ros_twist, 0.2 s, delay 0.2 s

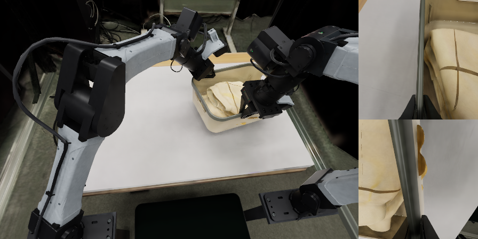R 237 -172 134, 9 17 -98, -98 -16 -12, 9. L 420 -119 116, 11 -73 -67, -96 -25 12, 7. Camera -31 75 563, 52 -11 -84, -12 -99 6

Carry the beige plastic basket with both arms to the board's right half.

right_twist: {linear: {x: 0.004, y: -0.034, z: -0.039}, angular: {x: 0.00, y: -0.03, z: -0.18}}
right_gripper: {position: 0.004}
left_twist: {linear: {x: 0.009, y: -0.067, z: -0.036}, angular: {x: 0.00, y: -0.02, z: -0.18}}
left_gripper: {position: 0.000}
